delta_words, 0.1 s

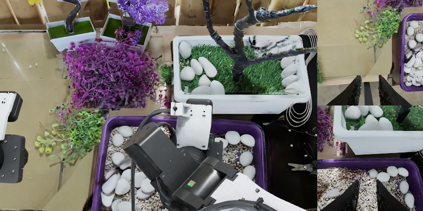R 68 654 276, 20 66 73, 98 -14 -14, 26. L -228 593 215, 12 93 36, 99 -10 -8, 26. Camera 762, 0 89 46, 100 0 0

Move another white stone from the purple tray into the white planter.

R right 21 down 41 near 2 tipaway 7 tipleft 6 close 1 L right 0 tipaway 0 open 1
